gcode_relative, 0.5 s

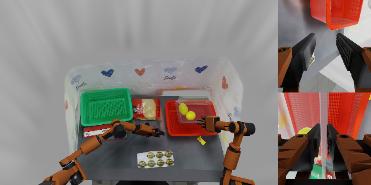R 497 -328 200, 43 17 -89, -90 -4 -44, 10. L 432 -91 145, 3 -78 -62, 3 -62 79, 35. Camera 49 54 1330, 50 -1 -87, 1 -100 2

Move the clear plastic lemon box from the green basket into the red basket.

T1 G91 G1 X1.4 Y-2.0 Z-4.0 A0.0 B0.0 C0.0 S5.6
T2 G91 G1 X40.1 Y-32.9 Z-19.5 A0.1 B0.2 C-0.2 S36.2
